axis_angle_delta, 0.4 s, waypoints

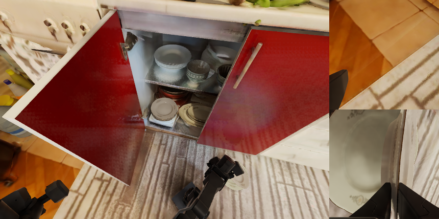R -20 -481 44, -23 -64 -73, -22 -70 68, 4. L 353 232 284, 76 2 -65, 3 -100 0, 86. Camera 61 -107 856, 48 -34 -81, -58 -82 0

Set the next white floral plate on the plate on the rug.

right position: 0.3 0.6 -2.0; rotation: 0.69 -0.65 -0.33 1.1; gripper: 1.6
left position: 0.0 0.1 0.1; rotation: 0.39 -0.66 0.64 0.1
